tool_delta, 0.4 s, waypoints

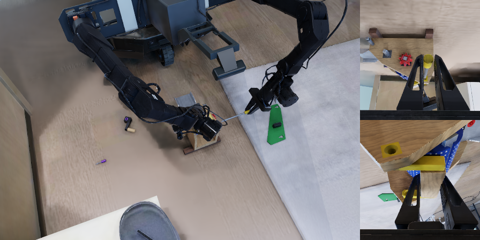R 83 974 585, 19 88 43, -36 -34 87, 24. L 286 983 636, -46 87 -19, 38 0 -93, 11. Camera 1129, 0 86 52, 100 0 0

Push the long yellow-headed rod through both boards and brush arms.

R500499500500500500487 L491501505501500500489
